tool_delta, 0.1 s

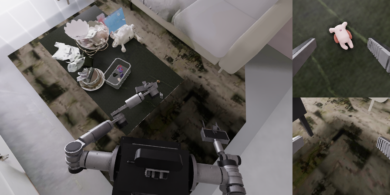R 487 1108 207, 12 61 78, 99 -2 -13, 92. L 3 1178 505, -11 94 31, 96 1 29, 67. Camera 1223, 1 94 34, 100 -2 0

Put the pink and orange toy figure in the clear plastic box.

R500500500500500500500 L502502523500500499501
